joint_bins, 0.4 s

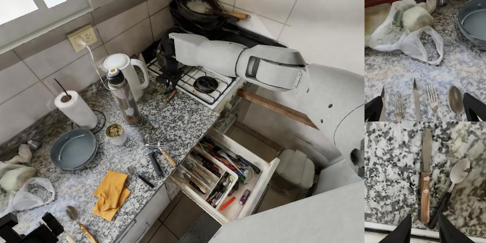R joints -55 -43 63 53 11 14 78, 690 -390 77, -7 20 -98, 95 30 0, 30. L joints -18 23 -1 -125 26 52 -19, 490 300 157, 79 9 -60, 1 -99 -14, 89. Torso joints -232. Base. Head -43 58. Camera 184 0 745, 40 -36 -84, -68 -73 0

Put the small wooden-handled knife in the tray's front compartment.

128 128 128 124 129 130 123 89 128 128 128 128 128 128 128 252 128 128 128 128 128 128
